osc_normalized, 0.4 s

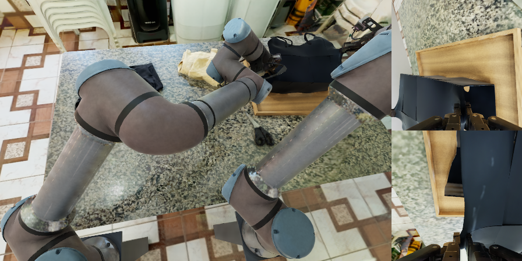R 657 -815 193, 59 -6 -81, 10 99 0, 10. L 588 -450 170, 6 -72 -70, 21 69 -69, 9. Camera 51 4 777, 44 -13 -89, -16 -98 7

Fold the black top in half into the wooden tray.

[-0.038, 0.000, -0.030, 0.003, 0.020, 0.000, 1.00, -0.038, 0.002, -0.019, 0.009, 0.020, 0.001, 1.00]
